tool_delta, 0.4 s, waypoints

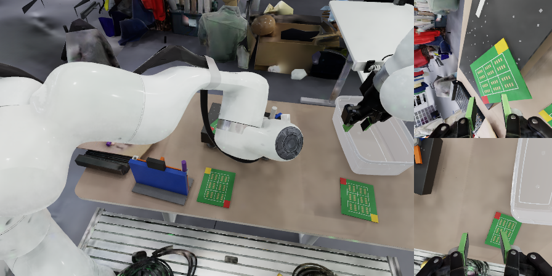R 424 543 512, -2 98 18, 100 0 8, 50. L 102 631 581, -18 67 72, 27 74 -62, 39. Camera 798, 0 76 65, 100 0 0

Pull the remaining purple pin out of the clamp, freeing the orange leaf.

R500500500500500500499 L479532475530536531501
